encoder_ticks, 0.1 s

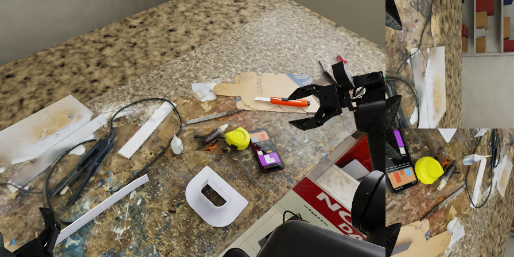R joints 19 -24 -61 -108 5 25 94, 289 -539 123, 67 43 -61, 56 -83 3, 95. L joints -2 9 1 -119 8 40 -5, 595 222 119, 96 -13 -26, -14 -99 -1, 95. Camera 168 23 748, 39 -40 -83, -72 -70 0
2264,1770,1349,819,2106,2334,3115,95,2030,2152,2055,696,2136,2507,1992,95

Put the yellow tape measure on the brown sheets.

2258,1673,1469,834,2090,2305,3081,95,2030,2152,2055,696,2136,2507,1992,95
